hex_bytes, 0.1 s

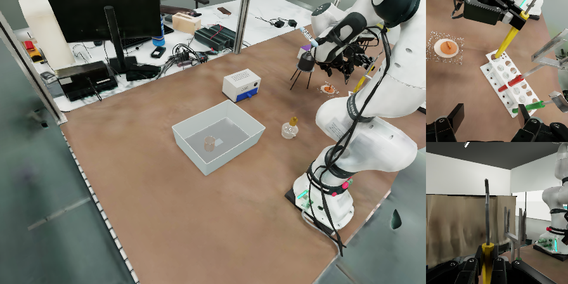R 786 536 971, 10 -5 -99, -99 -1 -10, 16. L 623 559 916, 62 78 5, 52 -36 -77, 78. Camera 788, 5 76 65, 100 -7 0

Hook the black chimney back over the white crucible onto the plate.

7DF7FF7FD800800800FFF8008008008008008001F1
